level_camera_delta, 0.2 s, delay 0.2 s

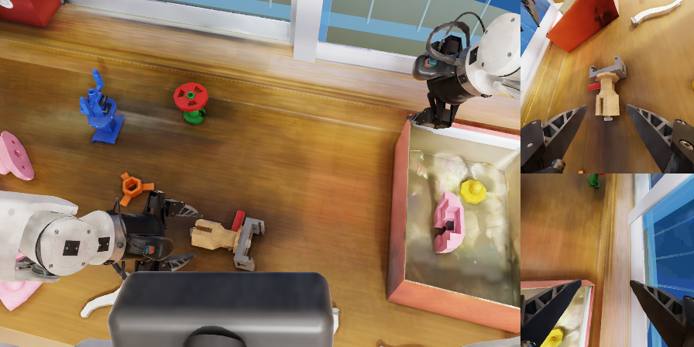R 273 681 537, -29 87 41, 16 -38 91, 82. L -128 791 320, 63 72 28, -20 50 -84, 67. Camera 854, -1 87 49, 100 1 0

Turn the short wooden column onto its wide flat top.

R500500500 L517521508499501501499
